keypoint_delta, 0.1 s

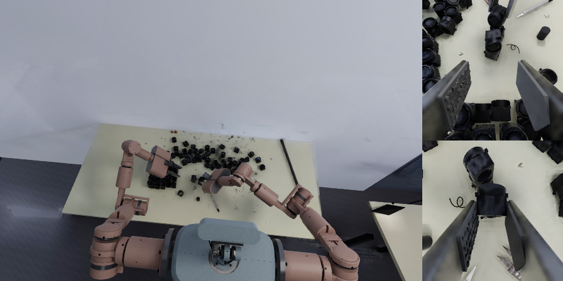R -21 1337 533, -47 82 33, 57 0 82, 25. L -164 1295 568, 69 71 -10, -14 0 -99, 44. Camera 1396, 1 86 51, 100 -1 0

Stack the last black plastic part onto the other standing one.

R500506499503500505496501495 L502501499501499495502499504
